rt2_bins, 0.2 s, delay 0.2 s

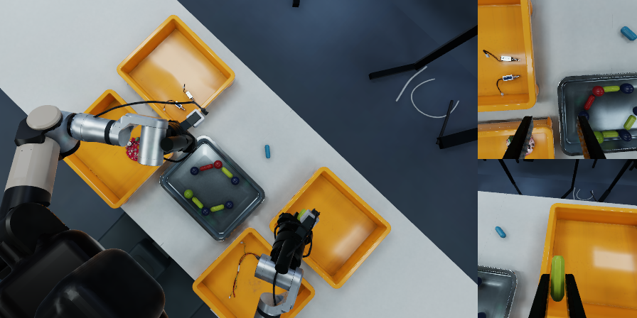R 445 -270 162, 60 8 -80, 12 -99 -1, 17. L 384 190 163, 27 -2 -96, -8 -100 0, 54. Camera 410 -26 1190, 4 4 -100, 70 -72 0

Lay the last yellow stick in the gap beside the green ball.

0 128 128 128 128 128 128 251 132 142 125 128 129 135 0
